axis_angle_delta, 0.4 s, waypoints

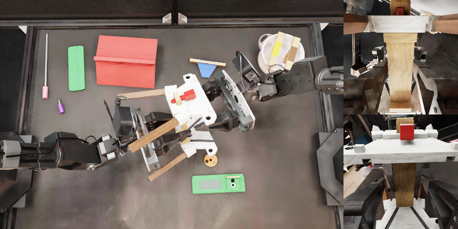R 116 -45 157, -34 94 0, 86 31 -40, 55. L 98 -20 126, 33 -94 -1, 86 30 -41, 35. Camera 4 -1 705, 20 1 -98, -1 -100 -1

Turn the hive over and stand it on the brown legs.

right position: -0.6 2.1 -0.5; rotation: -0.62 0.35 -0.70 0.8; gripper: 5.6
left rotation: -0.99 -0.09 0.14 0.1; gripper: 0.0
